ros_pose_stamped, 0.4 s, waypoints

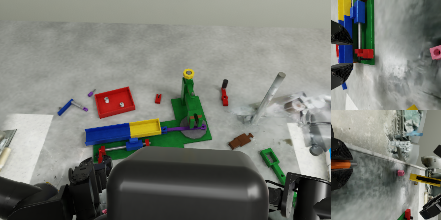R 179 -44 21, -9 86 -50, 99 11 0, 16. L 312 235 98, 68 15 -72, -22 98 0, 34. Camera -20 18 833, 59 2 -81, 4 -100 0
right_pose: {position: {x: 0.1790, y: -0.0435, z: 0.0214}, orientation: {x: -0.578, y: -0.645, z: -0.335, w: 0.372}}
right_gripper: {position: 0.0157}
left_pose: {position: {x: 0.3121, y: 0.2348, z: 0.0975}, orientation: {x: -0.103, y: 0.921, z: 0.040, w: 0.373}}
left_gripper: {position: 0.0340}

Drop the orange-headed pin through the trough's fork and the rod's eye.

right_pose: {position: {x: 0.1780, y: -0.0439, z: 0.0632}, orientation: {x: -0.580, y: -0.643, z: -0.332, w: 0.375}}
right_gripper: {position: 0.0042}
left_pose: {position: {x: 0.3123, y: 0.2347, z: 0.0978}, orientation: {x: -0.104, y: 0.921, z: 0.040, w: 0.374}}
left_gripper: {position: 0.0346}
